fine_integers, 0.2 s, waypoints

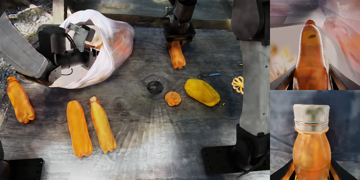R 415 -204 19, -2 0 -100, 5 -100 0, 44. L 391 71 32, 58 -71 -40, -68 -69 23, 50. Camera -83 -1 550, 51 -7 -86, -7 -100 3
41517,-20408,1871,31398,846,-348,4376,39051,7126,3237,21181,-6872,12294,5018

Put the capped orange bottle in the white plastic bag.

41498,-20408,1872,31402,838,-325,3337,38206,6492,3128,20721,-7606,11890,5052
